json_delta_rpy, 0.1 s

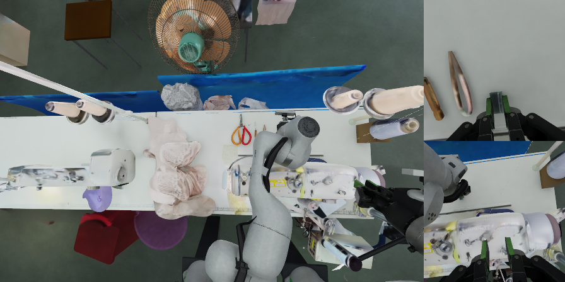R 528 -278 368, 34 1 -94, 0 -100 -1, 28. L 682 -124 16, -6 4 -100, 0 -100 -4, 17. Camera 625 113 912, 6 9 -99, 0 -100 -9

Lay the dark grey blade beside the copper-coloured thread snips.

{"right": {"grip": 0.33}, "left": {"grip": 0.04}}
